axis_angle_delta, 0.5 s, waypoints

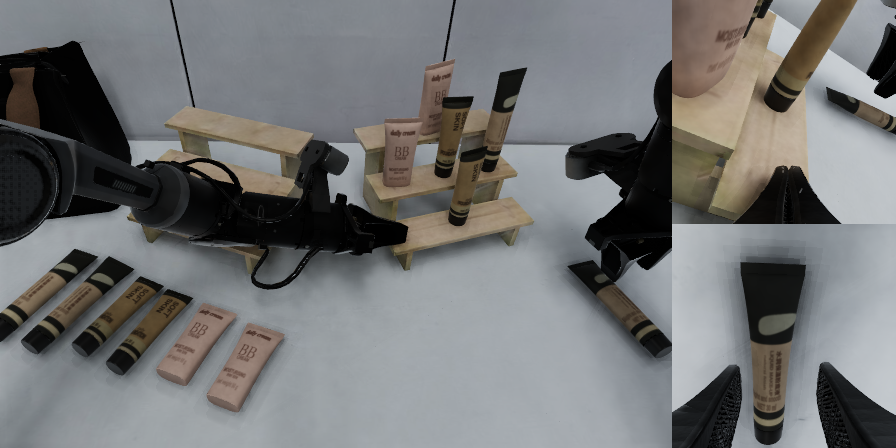R 375 -346 64, 2 -9 -100, 33 -94 10, 39. L 434 -95 54, 18 -94 -28, -83 -30 47, 0. Camera 29 -13 439, 74 -2 -68, -1 -100 1

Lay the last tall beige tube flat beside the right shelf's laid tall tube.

right position: 4.1 3.8 4.2; rotation: 0.05 -0.96 0.26 36.2; gripper: 3.8
left position: -0.1 0.2 -1.1; rotation: 0.83 0.48 0.28 1.8; gripper: 0.1
